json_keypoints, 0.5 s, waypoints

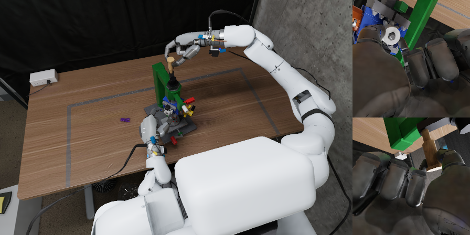R 547 -34 382, -24 60 -77, -93 -36 0, 18, tips -59 -150 230, -57 -177 232, -30 -144 134, -9 -147 131, 10 -154 122. L 448 18 187, 56 -69 -45, 80 59 10, 24, tips -60 151 223, -60 188 225, -30 153 127, -9 155 124, 10 161 115. Camera -82 119 993, 52 -14 -84, -27 -96 0
{"right": {"points": [574.7, -105.3, 474.3, 564.2, -26.7, 382.3, 528.8, -40.4, 382.4], "thumb": [-59.0, -150.0, 230.0], "index": [-57.4, -177.4, 231.7], "middle": [-29.8, -144.3, 134.0], "ring": [-9.1, -147.0, 130.5], "little": [10.1, -153.5, 122.3]}, "left": {"points": [380.1, 100.9, 241.0, 465.4, 30.7, 189.1, 430.0, 4.7, 184.8], "thumb": [-60.0, 151.0, 222.7], "index": [-60.4, 187.9, 225.0], "middle": [-29.9, 153.3, 127.3], "ring": [-9.1, 154.9, 123.8], "little": [10.2, 161.0, 115.4]}}

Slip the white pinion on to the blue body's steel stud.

{"right": {"points": [574.7, -105.2, 474.3, 559.4, -28.3, 382.4, 533.4, -38.4, 382.5], "thumb": [-59.5, -149.1, 230.3]}, "left": {"points": [386.5, 93.4, 243.6, 462.4, 16.2, 190.9, 446.4, 4.4, 188.9], "thumb": [-60.1, 150.9, 222.8], "ring": [-9.1, 155.0, 123.7]}}
